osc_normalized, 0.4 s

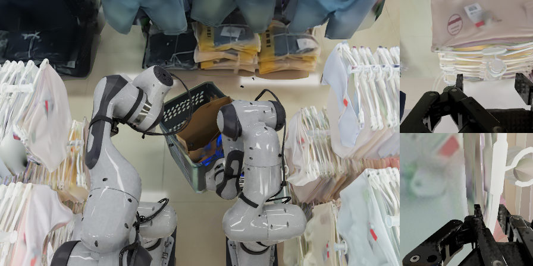R 261 -354 581, 3 -99 -12, -4 -12 99, 25. L 291 333 1035, -4 68 -74, -100 -5 0, 66. Camera -256 -22 1996, 48 3 -88, 3 -100 -1

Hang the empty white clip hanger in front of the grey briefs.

[-0.003, -0.031, -0.028, -0.001, 0.001, 0.014, -0.15, 0.000, 0.000, 0.000, 0.000, 0.000, 0.000, -0.50]
